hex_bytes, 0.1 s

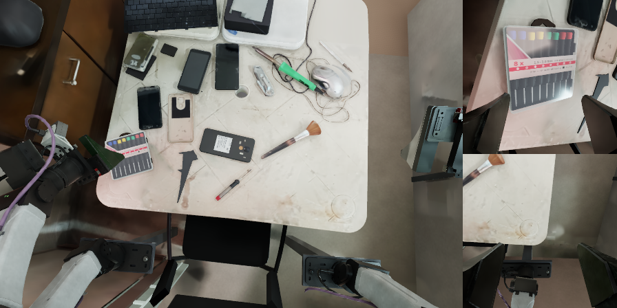R 350 445 93, 3 88 48, 100 -1 -4, 87. L -344 693 120, 27 74 62, 83 -50 23, 87. Camera 766, -1 98 20, 100 1 0

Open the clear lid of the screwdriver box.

80080080080080080000084B7F282E8088A680B000
